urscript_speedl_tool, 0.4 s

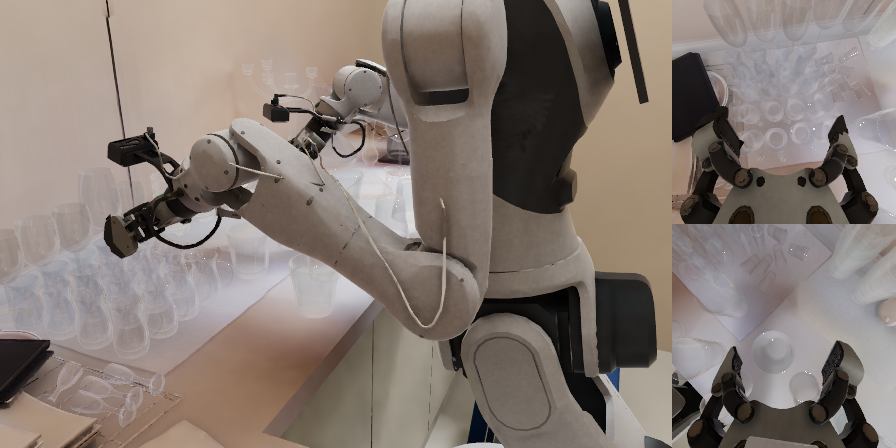R -118 360 1240, -65 72 -25, -36 -1 93, 114. L -301 348 898, -68 59 43, 54 0 84, 121. Camera 509, 0 35 94, 100 1 0

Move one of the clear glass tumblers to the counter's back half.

speedl(in_tool([-0.016, -0.025, 0.013, 0.07, -0.04, -0.07]), a=5) # right
rq_move(15) # right
speedl(in_tool([0.000, 0.000, 0.000, 0.00, 0.00, 0.00]), a=5) # left
rq_move(0) # left
